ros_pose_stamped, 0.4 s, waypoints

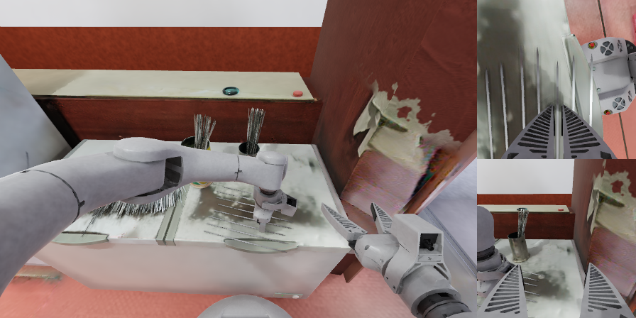R 352 -259 285, 93 1 -36, 1 -100 0, 119. L 439 -63 17, 0 0 -100, -97 26 0, 13. Base. Camera 61 25 715, 75 1 -67, 1 -100 0
right_pose: {position: {x: 0.3519, y: -0.2587, z: 0.2848}, orientation: {x: -0.824, y: -0.004, z: -0.566, w: 0.002}}
right_gripper: {position: 0.1190}
left_pose: {position: {x: 0.4390, y: -0.0627, z: 0.0174}, orientation: {x: 0.610, y: -0.792, z: 0.000, w: 0.000}}
left_gripper: {position: 0.0127}
base: {forward: 0.0000, left: 0.0000, turn_left: 0.000}

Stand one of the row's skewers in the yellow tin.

right_pose: {position: {x: 0.3519, y: -0.2587, z: 0.2850}, orientation: {x: -0.824, y: -0.004, z: -0.566, w: 0.002}}
left_pose: {position: {x: 0.4394, y: -0.0616, z: 0.0133}, orientation: {x: 0.611, y: -0.792, z: -0.001, w: 0.000}}
left_gripper: {position: 0.0130}
base: {forward: -0.0002, left: 0.0001, turn_left: 0.000}
